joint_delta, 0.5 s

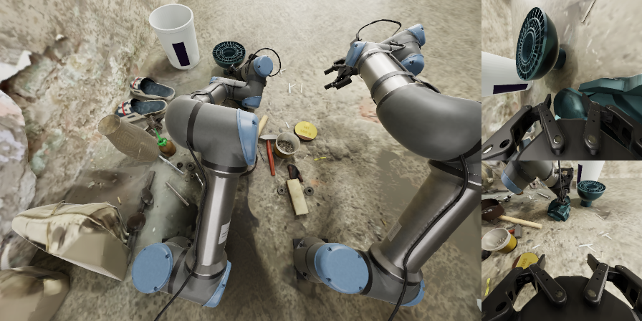R joints -103 -132 -66 -75 135 -95, 741 -370 168, 12 70 -71, 99 -17 0, 88. L joints -104 -143 -69 -26 123 29, 848 56 74, 56 42 -72, -36 -66 -66, 67. Camera 77 14 769, 40 0 -92, 0 -100 0

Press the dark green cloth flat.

L507500524479496507499
